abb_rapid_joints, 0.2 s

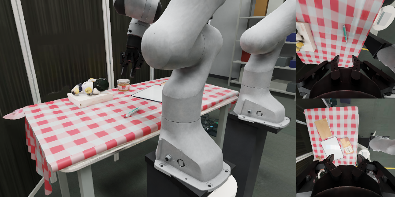R joints -1 -42 0 -142 -1 103 45, 341 -260 401, 4 -1 -100, -100 2 -4, 85. L joints 4 -18 -24 -151 14 124 7, 366 182 207, -4 36 -93, -99 -17 -2, 45. Camera -323 641 378, 72 -60 -33, -64 -77 0
T_ROB_R: MoveAbsJ [-1.1,-42.2,0.1,-142.1,-0.7,102.5,45.0], vmax, fine, tool0;
T_ROB_R: g_MoveTo 85.0;
T_ROB_L: MoveAbsJ [4.0,-17.7,-24.2,-150.8,14.3,124.3,7.4], vmax, fine, tool0;
T_ROB_L: g_MoveTo 44.7;

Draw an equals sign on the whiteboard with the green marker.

T_ROB_R: MoveAbsJ [-1.0,-41.9,0.1,-139.1,-0.6,99.7,44.9], vmax, fine, tool0;
T_ROB_L: MoveAbsJ [5.3,-7.6,-29.3,-146.8,21.6,123.0,-5.1], vmax, fine, tool0;
T_ROB_L: g_MoveTo 45.0;
